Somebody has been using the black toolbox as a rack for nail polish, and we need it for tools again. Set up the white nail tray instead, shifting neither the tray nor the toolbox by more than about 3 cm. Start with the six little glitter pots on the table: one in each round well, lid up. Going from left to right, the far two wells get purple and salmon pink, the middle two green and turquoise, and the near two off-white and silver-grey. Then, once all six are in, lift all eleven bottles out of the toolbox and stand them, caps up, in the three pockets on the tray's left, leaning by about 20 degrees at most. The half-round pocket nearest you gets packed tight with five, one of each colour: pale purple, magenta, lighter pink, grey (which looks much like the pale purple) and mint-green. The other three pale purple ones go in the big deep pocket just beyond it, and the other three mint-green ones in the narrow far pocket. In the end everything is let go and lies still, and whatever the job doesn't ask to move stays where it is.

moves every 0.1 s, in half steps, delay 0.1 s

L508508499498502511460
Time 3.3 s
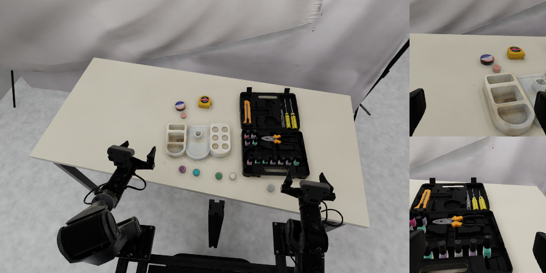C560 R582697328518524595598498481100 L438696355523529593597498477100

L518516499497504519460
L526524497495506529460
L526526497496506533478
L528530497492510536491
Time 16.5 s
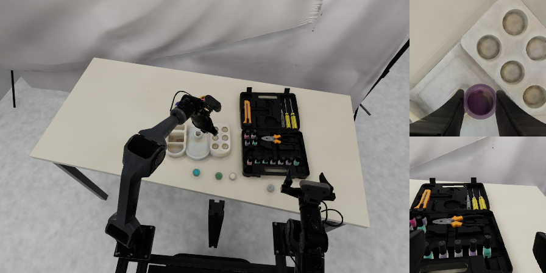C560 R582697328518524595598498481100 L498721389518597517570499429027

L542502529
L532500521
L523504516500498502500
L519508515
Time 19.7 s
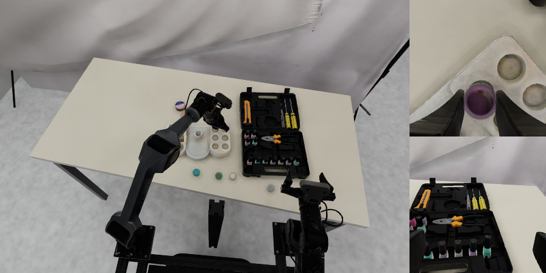C560 R582697328518524595598498481100 L508727396516597517573500431027

L500532498494500503500
L499526496494500503500
L499522496
L497516494
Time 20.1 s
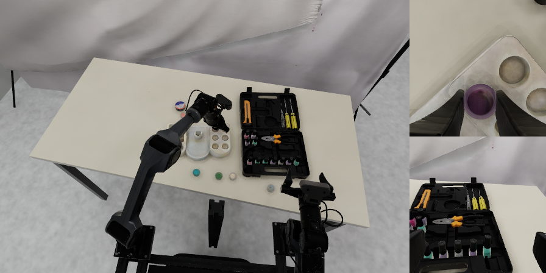C560 R582697328518524595598498481100 L508729396516597517572500431027

L497516494
L497516492
L497516492
L497514494
L497512494
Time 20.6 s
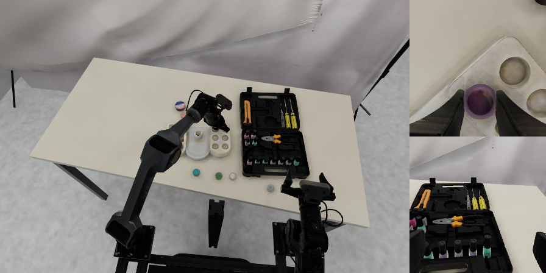C560 R582697328518524595598498481100 L508729396516597517572500431027

L497512494
L497510494
L499510496
L499510496
L499510496
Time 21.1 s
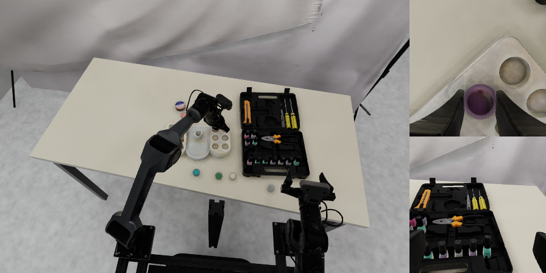C560 R582697328518524595598498481100 L508729396516597516573500431027

L499508496
L497508496
L497508496
L499508496
L499508496
L499506496
L500500500
L500500500500500500500
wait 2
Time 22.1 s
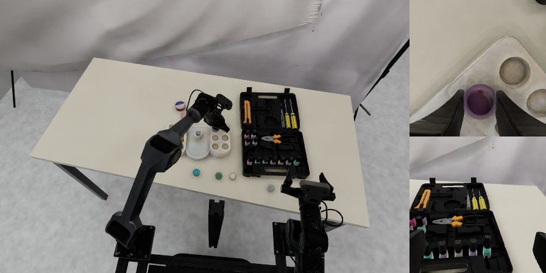C560 R582697328518524595598498481100 L508729396515597516573500431027

L500494500
L500486500
L500480500
L500474502
L500476502
L506468509506500497500
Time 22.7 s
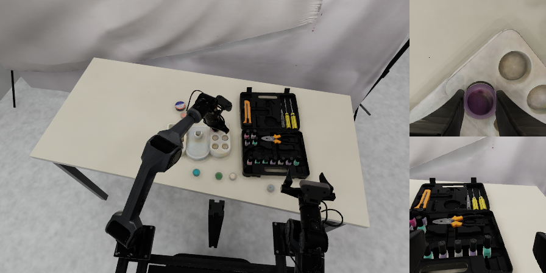C560 R582697328518524595598498481100 L507731394513598513572499431027

L504464513507500495500
L505462515509500494500
L507462515509500494500
L505462515509500494500
L504464513507500495500
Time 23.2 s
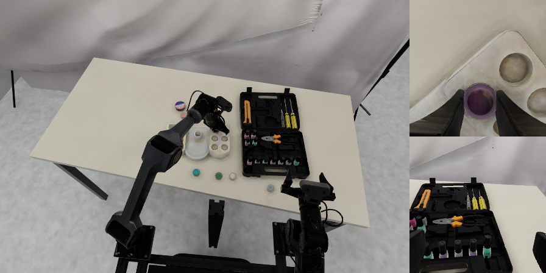C560 R582697328518524595598498481100 L507731394513598512572499431027

L504468513508500497500
L504474511508500497500
L501486506
L499496504
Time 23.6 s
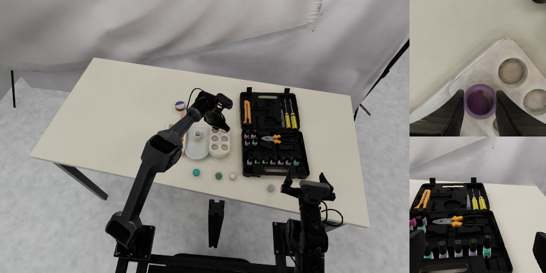C560 R582697328518524595598498481100 L508727396515598515572500431027

hold
L500506500
L500506500
L500506498
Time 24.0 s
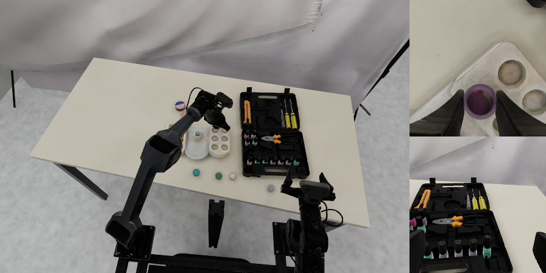C560 R582697328518524595598498481100 L508726396515598516572500431027

L500504498
L500504500
hold
hold
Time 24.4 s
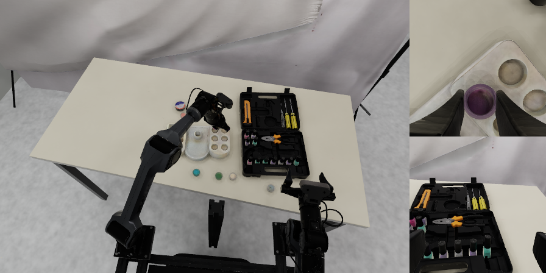C560 R582697328518524595598498481100 L508727396515598516572500431027

L497500494498500500500
L492500491496500503500
L492502487
L494502491
L497504494496500501500
L498506498
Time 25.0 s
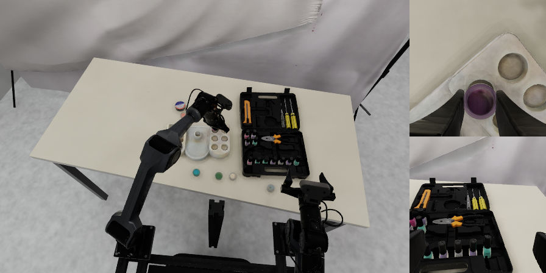C560 R582697328518524595598498481100 L507728394514598514572500431027

L498508498
L502514500
L504518499
L504522501496500503500
L504522501
L502514502
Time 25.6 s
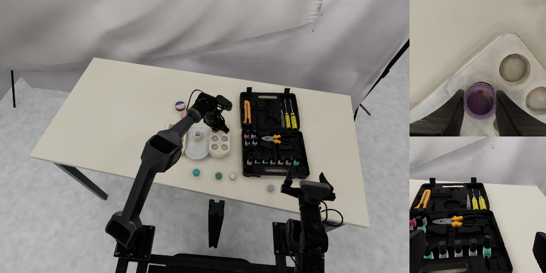C560 R582697328518524595598498481100 L507730395514598513572499431027

L500508500
hold
hold
hold
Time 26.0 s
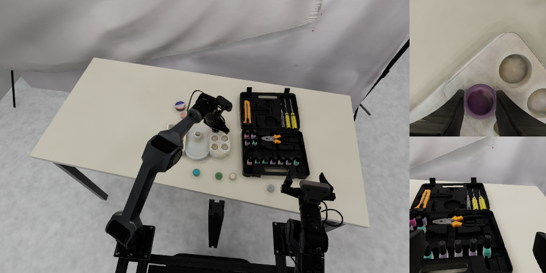C560 R582697328518524595598498481100 L507731395513598513572499431027

L500502500500500500514
L500502498500500500507
L500498498
L500496500
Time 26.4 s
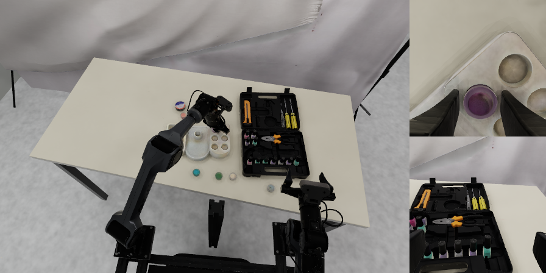C560 R582697328518524595598498481100 L507731395513598513572499431034

L500488500
L500480500502500498500
L491470504504496497500
L483458509503494495500
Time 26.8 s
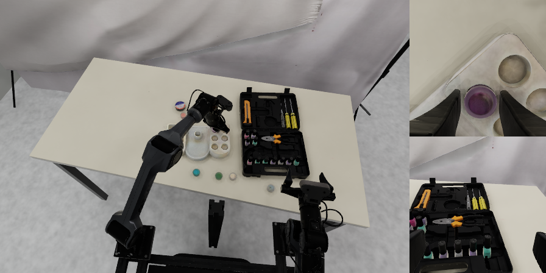C560 R582697328518524595598498481100 L508730395514598513572499431034

L464462523507488495510
L444472537509482492510
L433486545510476490506
L432496549512472488500
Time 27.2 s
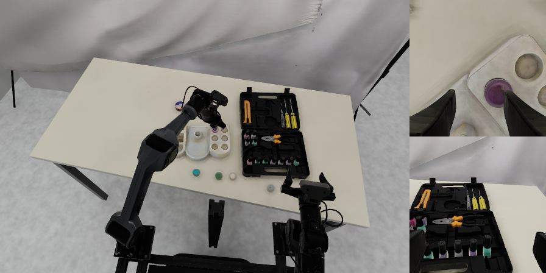C560 R582697328518524595598498481100 L500725400515597519577500436044

L433500547514470487500
L437500546516470487500
L440500548518470487500
L440500548518470487500
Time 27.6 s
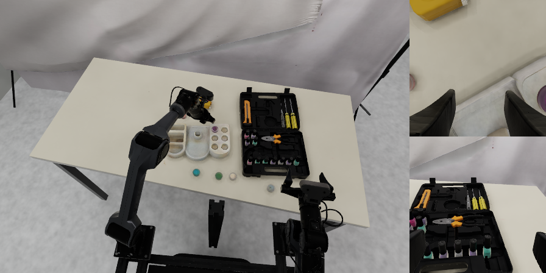C560 R582697328518524595598498481100 L489727407516595528586501449044

L438502548518470489489
L438504548518470489489
L457500534515478491494
L463500529513482494500
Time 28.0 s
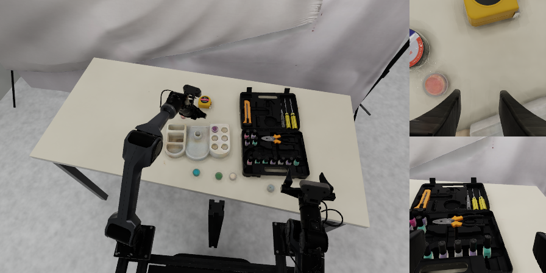C560 R582697328518524595598498481100 L479730414516591538593499464034

L464502527511486496500
L466502527509486496500
L473502521508490497500
L476512515506490497511
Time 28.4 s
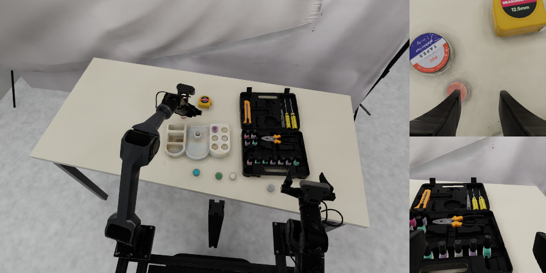C560 R582697328518524595598498481100 L474730418514589544595499470034

L481518510504492499511
L487522506502494500506
L487522506502496500500
L487520506502496500500
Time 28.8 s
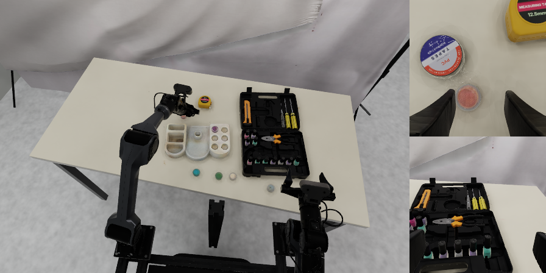C560 R582697328518524595598498481100 L472732420513588546596500472044

L487520504502494498500
L489520504502494498500
L490516502
L494510501
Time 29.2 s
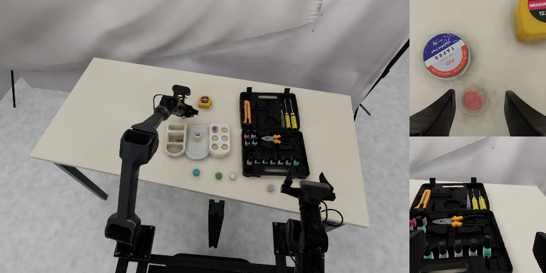C560 R582697328518524595598498481100 L471734421513587547597499475044

L496506499
L498504498
L498504498
L498504498
L498504498
hold
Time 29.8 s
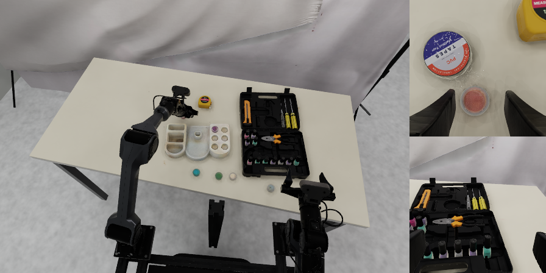C560 R582697328518524595598498481100 L471735421513587547597499475044

hold
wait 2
L496506503
L494512503
L494512503
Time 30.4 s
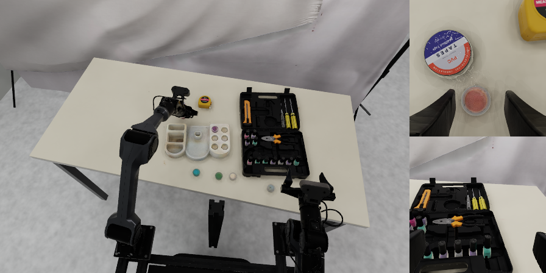C560 R582697328518524595598498481100 L470735421513587548597499476044

L496516501498500502500
L498518498
L500516500
L500518500496500501500
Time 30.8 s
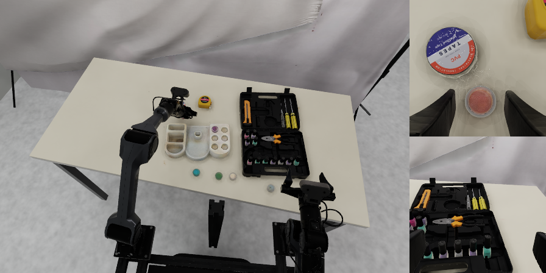C560 R582697328518524595598498481100 L469738421512587547597500476044

L502520500
L502516502
L502506502498500500491
L503498504500500500491
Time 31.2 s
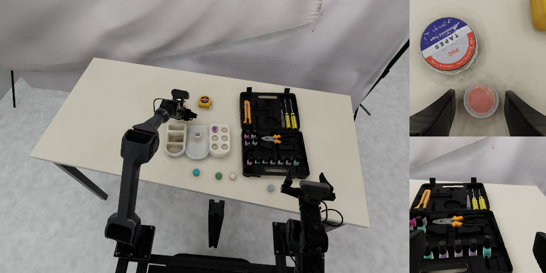C560 R582697328518524595598498481100 L469741420511588545597500476040

L503496504500500500495
L503496504
L503496504
hold
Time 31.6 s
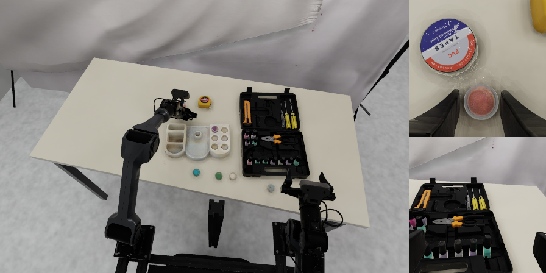C560 R582697328518524595598498481100 L469740421512588546597500476036

L502500500500500500486
L502502498500500500486
L500502500500500500492
L500502500500500500495
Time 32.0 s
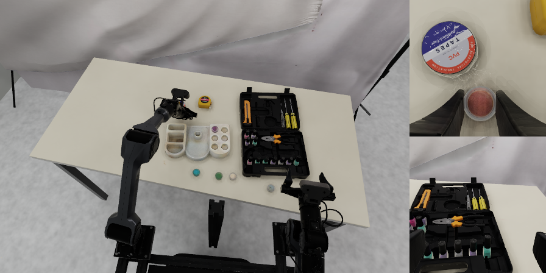C560 R582697328518524595598498481100 L469740421511588546597500476027

L500502500500500500495
L500502500500500500495
L500502500500500500505
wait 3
L502478498498502500500
L506454497
L522432488496506501500
L537412481496508501500
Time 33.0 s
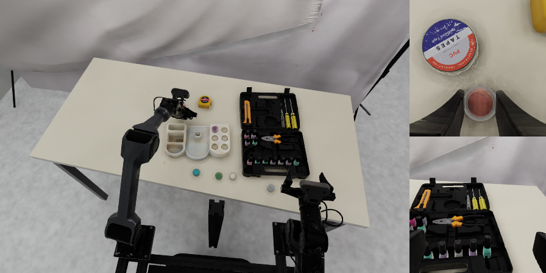C560 R582697328518524595598498481100 L469738420511590543597500476027

L554416474496508501500
L567428467496510501500
L574448462496510501500
L574458460494510501500
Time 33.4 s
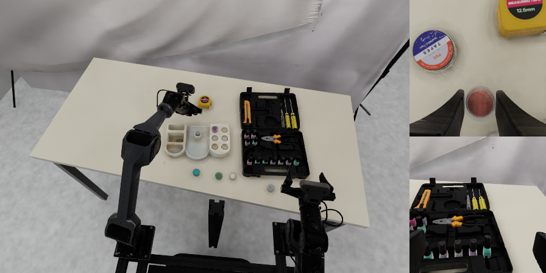C560 R582697328518524595598498481100 L478728416512591540596500471027

L574466460494508501500
L574468460494508501500
L574470460494508501500
L574472460494508501500
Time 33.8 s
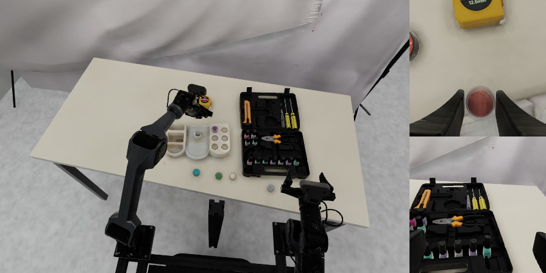C560 R582697328518524595598498481100 L490725410513593535594499467027

L574476460494508503500
L574482458494510503500
L574490458492510503500
L572492458492508503500
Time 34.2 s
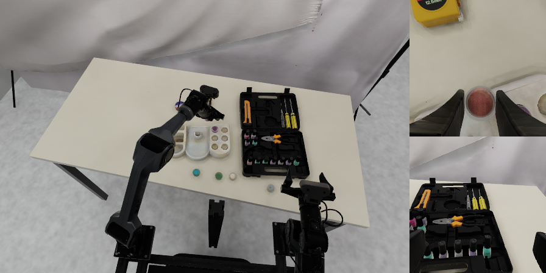C560 R582697328518524595598498481100 L502723404514594532592499462027

L547494469494504503500
L542494472496504503500
L538496477
L536496477496504501500
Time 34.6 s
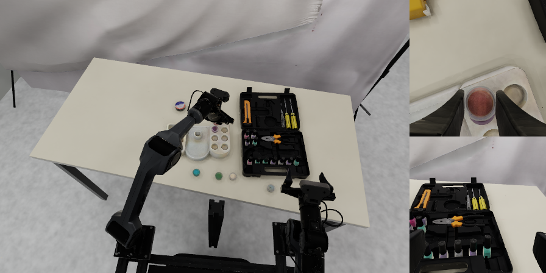C560 R582697328518524595598498481100 L510723399513595529592500460027

L533496480
L525502483
L520506486
L518508487
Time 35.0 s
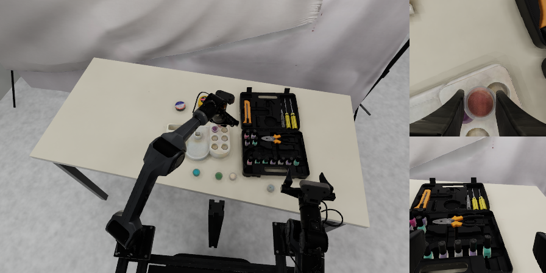C560 R582697328518524595598498481100 L514724397513595528591500459027

L518506489
L517508491500502500500
L517510491
L515508493
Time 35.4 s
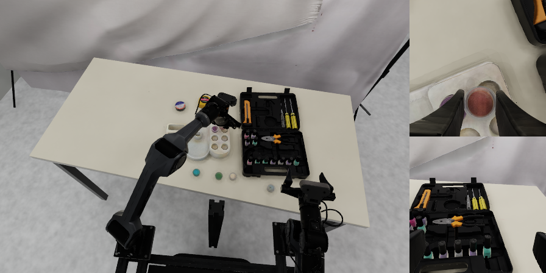C560 R582697328518524595598498481100 L516726395513596527591500458027

L513502496
L510498498
L508494499
L506492499
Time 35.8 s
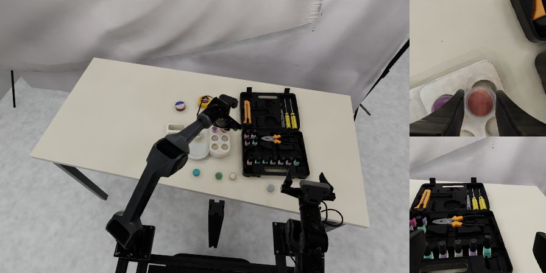C560 R582697328518524595598498481100 L517727395513596527591500458027

L506494499
L506494499
L506494499
L502494500
L500494500
L500494500
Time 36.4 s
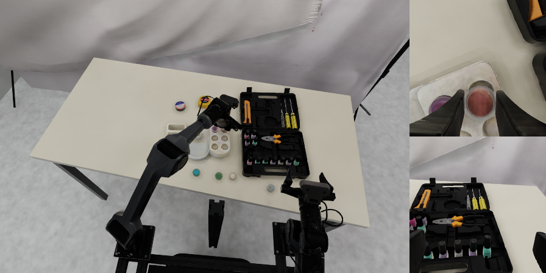C560 R582697328518524595598498481100 L518727395513595527591500458027

L500496500
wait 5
L500506500498502502500
L502512500
L502514500
L500520502
L499524504496500503500
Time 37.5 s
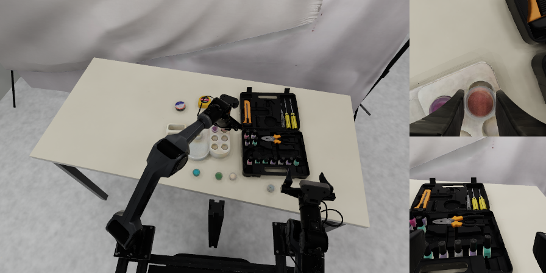C560 R582697328518524595598498481100 L518727395513595527591500458027

L501526506
L501524506
L499518504
L498512502
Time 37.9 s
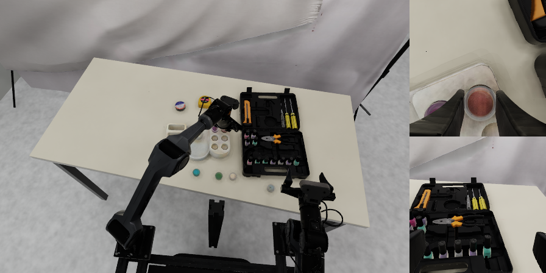C560 R582697328518524595598498481100 L518730395512596526591500458027

L498508502
L498506502
L496508503
L496508503
L496506503
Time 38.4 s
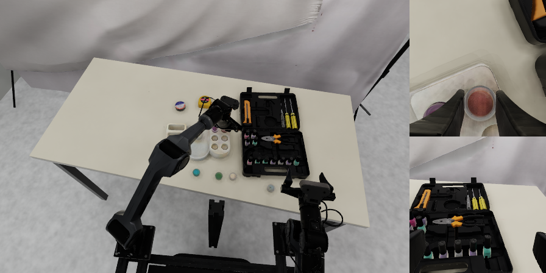C560 R582697328518524595598498481100 L518730395512596526591500458027

L498504500
hold
hold
hold
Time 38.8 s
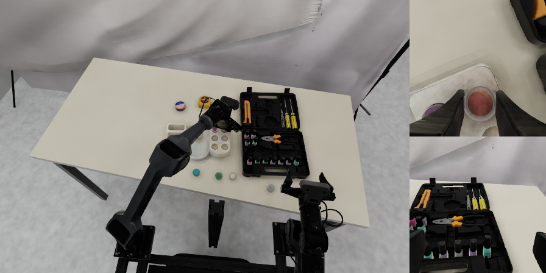C560 R582697328518524595598498481100 L518730395512596526591500458027

R484506503498490500460 L500500500498500500514
R469512508494482503460 L500500500500500500507
R457520510487474504460 L500498500
R451524511480472504478 L500496500
